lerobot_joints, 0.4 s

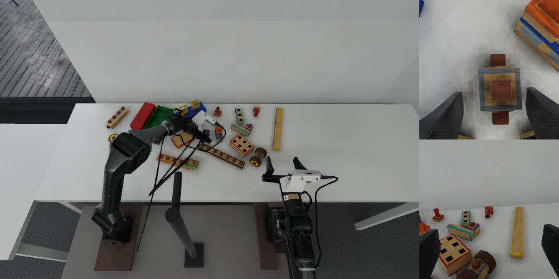R joints 1 -1 0 0 10 2, 182 -297 197, 100 1 -8, 0 -100 -4, 92. L joints -33 122 -85 -13 30 15, 409 -4 23, 33 -32 -89, -66 -75 2, 55. Camera -175 -37 889, 54 0 -84, 0 -100 0
{"right_j1.pos": 1.0, "right_j2.pos": -1.0, "right_j3.pos": 0.0, "right_j4.pos": -0.3, "right_j5.pos": 9.8, "right_j6.pos": 1.7, "right_grip.pos": 100, "left_j1.pos": -33.4, "left_j2.pos": 122.0, "left_j3.pos": -85.0, "left_j4.pos": -12.9, "left_j5.pos": 29.7, "left_j6.pos": 14.8, "left_grip.pos": 60}

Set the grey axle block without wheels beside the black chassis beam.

{"right_j1.pos": 1.0, "right_j2.pos": -1.0, "right_j3.pos": 0.0, "right_j4.pos": -0.3, "right_j5.pos": 9.8, "right_j6.pos": 1.7, "right_grip.pos": 100, "left_j1.pos": -33.8, "left_j2.pos": 122.5, "left_j3.pos": -85.8, "left_j4.pos": -13.3, "left_j5.pos": 28.3, "left_j6.pos": 15.1, "left_grip.pos": 56}
